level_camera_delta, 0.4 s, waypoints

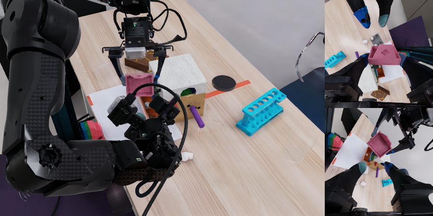R -33 543 516, -14 31 94, 62 -71 33, 45. L -55 537 589, 4 87 -49, -100 3 -3, 66. Camera 771, 0 73 69, 100 0 0

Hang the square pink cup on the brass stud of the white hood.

R502498508501473478493 L500499500500500499459
